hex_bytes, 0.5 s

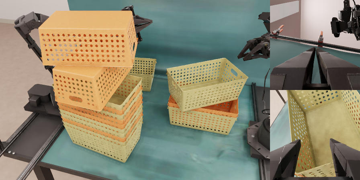R 406 493 852, -91 37 -20, -9 31 95, 37. L 42 379 947, 87 -28 -40, 24 96 -14, 0. Camera 807, -2 60 80, 100 4 0

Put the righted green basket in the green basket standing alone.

8A36BD97C7C46A75FA6B282A4DE8618B56D879FFFF
